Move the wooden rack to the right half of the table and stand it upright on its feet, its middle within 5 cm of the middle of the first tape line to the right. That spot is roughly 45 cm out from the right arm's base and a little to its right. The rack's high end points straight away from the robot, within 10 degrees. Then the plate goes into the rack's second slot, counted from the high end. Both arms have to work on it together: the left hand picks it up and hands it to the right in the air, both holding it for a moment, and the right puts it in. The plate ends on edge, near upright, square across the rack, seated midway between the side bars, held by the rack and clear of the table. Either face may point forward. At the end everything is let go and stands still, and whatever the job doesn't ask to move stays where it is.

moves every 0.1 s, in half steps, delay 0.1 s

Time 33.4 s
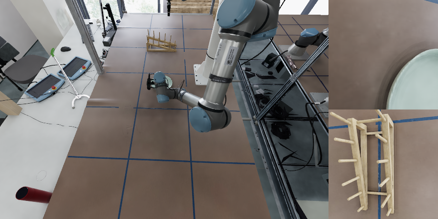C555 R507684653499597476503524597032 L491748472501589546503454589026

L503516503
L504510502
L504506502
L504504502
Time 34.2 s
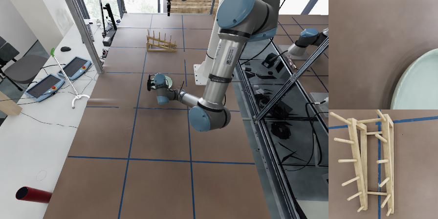C555 R507684653499597476503524597032 L491751472501588547503453588026

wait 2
L500500500500500500474
L501500498500500500474
L501500498500500500474
L501500498
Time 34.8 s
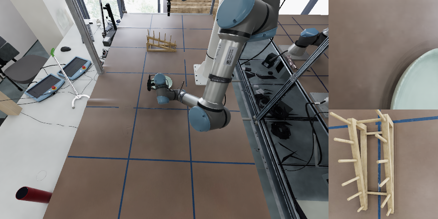C555 R507684653499597476503524597032 L491751472501588547503453588022

L500500500500500500483
L500500500
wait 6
R499500493 L500496500
R496500488498500499500 L500492500
R484502455494500500500 L498476504
R471504423492500499500 L498462506
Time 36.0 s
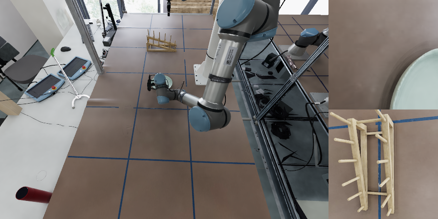C555 R507684652499597476503524597032 L491751472501588547503453588004

R453506382487500499500 L490440529
R441508348485500500500 L481422551
R433508321482500501500 L471410586
R426508306480498501500 L463402617
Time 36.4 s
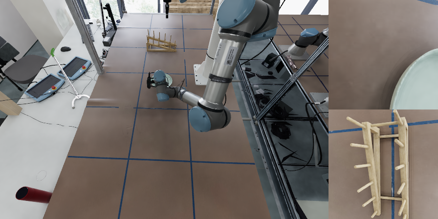C555 R502685640499596471504529596032 L491745475502589547502453588004

R424508296480498501500 L458400639
R423508291478498500500 L455400652
R422510289478500500500 L454400660
R422510284478500502500 L452400666
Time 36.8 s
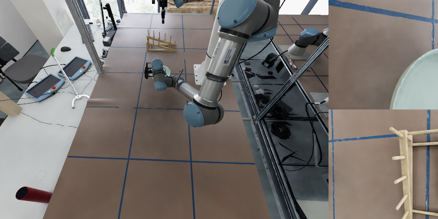C555 R493686617499593464503536593032 L486734490502589546502453588004

R429518294480500501500 L455408652
R437526301482500501500 L459418637
R451542318487500501500 L468440599
R464554334491500501500 L476456570
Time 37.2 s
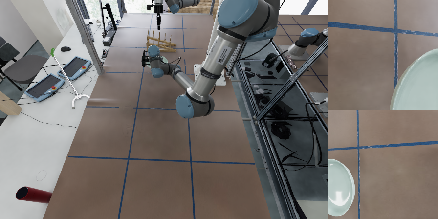C555 R484688593499590456503544590032 L481723508501588547503453588004

R478560357494500500500 L484472543
R487562378 L490484524
R493550411 L493490512
R498538436 L495494507
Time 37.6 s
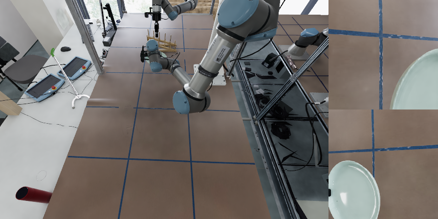C555 R480695575499588453503547588032 L479719515502588547503453588004

R501522461 L497496503
R501512477
R501506487
R501504492
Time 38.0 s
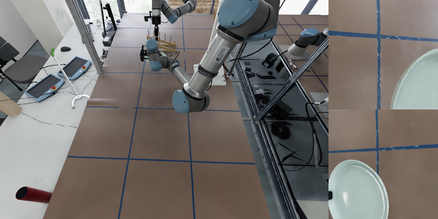C555 R480698569499588453503547588032 L479718516501588547503453588004

R500502496
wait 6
R501506498
R500512494
R499534482
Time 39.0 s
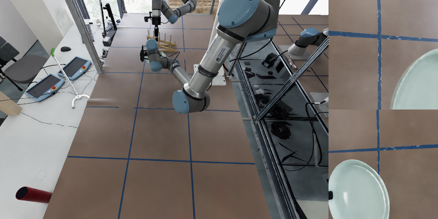C555 R480699569499588453503547588032 L479719515501588547503453588004

R498556469
R497578460
R496592451
R497588454
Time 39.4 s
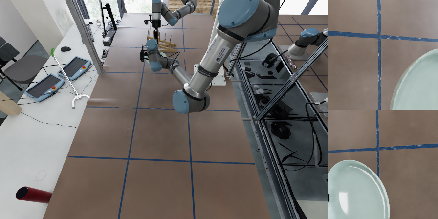C555 R480704566499588453503547588032 L479719515501588547503453588004

R498580458
R499566465
R499554471
R499538480
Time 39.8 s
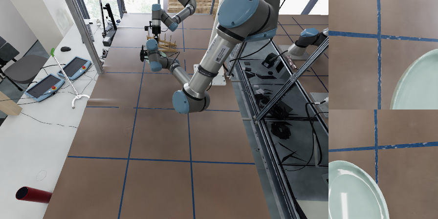C555 R480714560499588453503547588032 L479719515501588547503453588004

R499528487
R499516491499500502468
R500510496499500502468
R501504498499500502468
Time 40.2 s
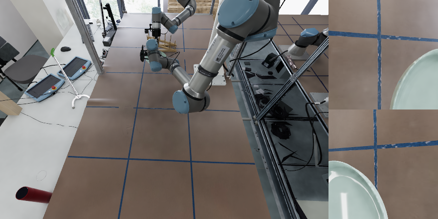C555 R480718558499588453503547588032 L479719515501588547503453588004

hold
R500502500500500500477
R501502503500500500493
hold
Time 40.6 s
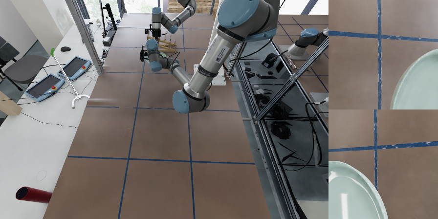C555 R480718558498588453503547588003 L479719515501588547503453588004

hold
hold
hold
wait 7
L498502499500500500532
